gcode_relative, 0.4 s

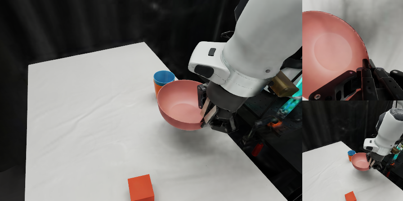R 417 129 149, 2 -23 -97, -3 97 -23, 4. Camera 659 377 522, -27 -68 -68, -93 37 0

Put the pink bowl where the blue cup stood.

G91 G1 X0.1 Y0.2 Z11.6 A-0.1 B0.1 C-0.2 S0.5
